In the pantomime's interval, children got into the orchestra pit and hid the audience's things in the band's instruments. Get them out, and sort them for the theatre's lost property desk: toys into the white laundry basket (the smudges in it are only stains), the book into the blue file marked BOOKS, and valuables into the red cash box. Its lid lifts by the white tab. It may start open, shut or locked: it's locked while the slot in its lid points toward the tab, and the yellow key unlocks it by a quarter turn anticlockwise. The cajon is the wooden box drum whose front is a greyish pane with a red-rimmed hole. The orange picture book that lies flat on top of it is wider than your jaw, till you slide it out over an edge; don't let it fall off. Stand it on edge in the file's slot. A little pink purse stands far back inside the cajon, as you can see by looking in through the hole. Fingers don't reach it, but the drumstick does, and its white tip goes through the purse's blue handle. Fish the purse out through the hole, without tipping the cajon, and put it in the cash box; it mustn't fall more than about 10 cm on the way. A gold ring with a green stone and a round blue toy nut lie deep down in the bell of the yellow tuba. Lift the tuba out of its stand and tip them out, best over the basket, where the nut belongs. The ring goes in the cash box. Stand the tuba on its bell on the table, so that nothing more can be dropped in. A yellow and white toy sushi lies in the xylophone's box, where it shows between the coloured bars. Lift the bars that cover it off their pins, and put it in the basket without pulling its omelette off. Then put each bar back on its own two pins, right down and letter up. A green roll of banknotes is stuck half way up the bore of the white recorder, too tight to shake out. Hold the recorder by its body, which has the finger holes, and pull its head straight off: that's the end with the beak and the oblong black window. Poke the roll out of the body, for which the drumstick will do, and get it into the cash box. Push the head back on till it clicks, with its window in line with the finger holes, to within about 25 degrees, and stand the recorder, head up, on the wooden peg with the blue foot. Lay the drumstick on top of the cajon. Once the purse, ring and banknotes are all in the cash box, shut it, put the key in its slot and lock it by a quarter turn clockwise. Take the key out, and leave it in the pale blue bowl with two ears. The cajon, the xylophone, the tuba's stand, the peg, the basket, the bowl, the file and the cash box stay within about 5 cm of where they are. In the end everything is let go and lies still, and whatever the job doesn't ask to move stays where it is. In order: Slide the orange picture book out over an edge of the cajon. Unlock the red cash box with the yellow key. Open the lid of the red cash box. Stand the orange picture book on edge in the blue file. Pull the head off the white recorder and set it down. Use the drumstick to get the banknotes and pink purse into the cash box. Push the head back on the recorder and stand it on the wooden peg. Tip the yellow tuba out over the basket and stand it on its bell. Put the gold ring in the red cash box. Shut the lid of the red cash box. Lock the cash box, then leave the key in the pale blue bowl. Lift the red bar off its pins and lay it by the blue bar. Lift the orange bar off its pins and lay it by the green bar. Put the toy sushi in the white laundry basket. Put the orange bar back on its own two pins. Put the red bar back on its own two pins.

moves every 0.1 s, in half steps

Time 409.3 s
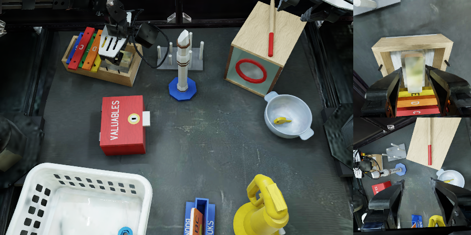C564 R550611361476588542592534482045 L455680390501600501477501403038

L503462501
L503452501
L501444497
L501442497
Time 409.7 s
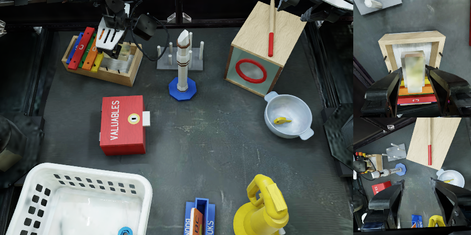C564 R550611361476588542592534482045 L455672390501600501477501403038

L509428465502498499490
L519418435505496498490
L523432413
L515454410502500499490
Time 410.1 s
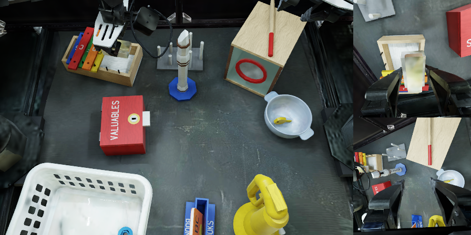C564 R550611361476588542592534482045 L458659379503600504479505402038

L502476411
L496490438
L495492439498500505490
L492494429498498505490
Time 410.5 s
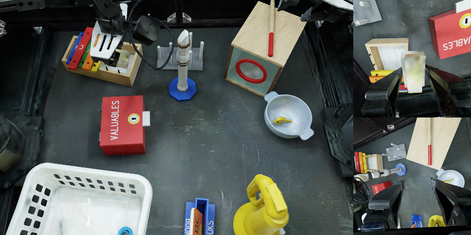C564 R550611361476588542592534482045 L459655370503600504480504402038

L495490415
L495496434
L493498435
L489500431
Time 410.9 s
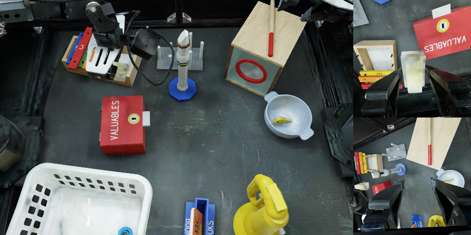C564 R550611361476588542592534482045 L459652357503600504482504402038

L489496415498500505490
L493500435
L489502437
L486502430
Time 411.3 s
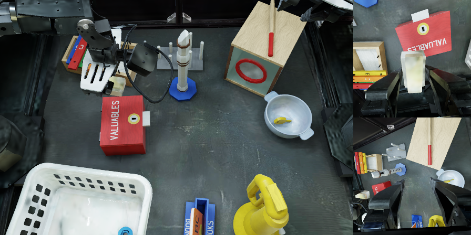C564 R550611361476588542592534482045 L458649345502600503482504402038

L485498417497500503490
L488502438
L486504438
L482502431
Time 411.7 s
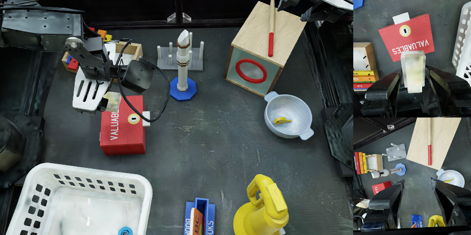C564 R550611361476588542592534482045 L457647333503600502483503402038

L482500416498500505490
L486504438
L483506442
L481504434499500503490
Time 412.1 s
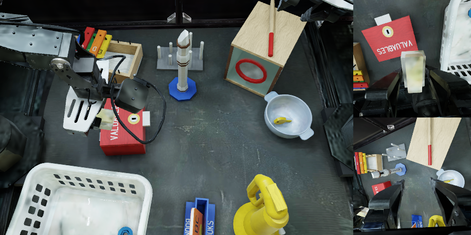C564 R550611361476588542592534482045 L455646323503600501483502401038

L477502418
L482504440
L480510441500500504490
L478510435
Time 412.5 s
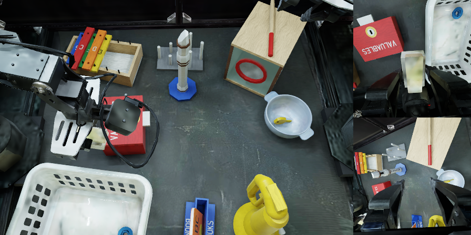C564 R550611361476588542592534482045 L452644310504600500484501401038

L476510421499500503490
L480510441
L479520444
L479530437
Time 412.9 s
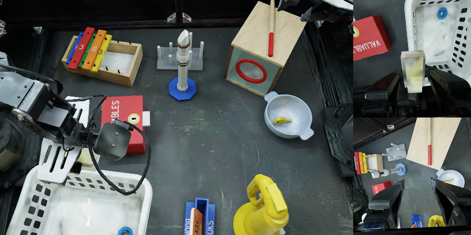C564 R550611361476588542592534482045 L449644298505600499485500401038

L475536424
L480532445
L484550459502500505490
L486570463502498505490
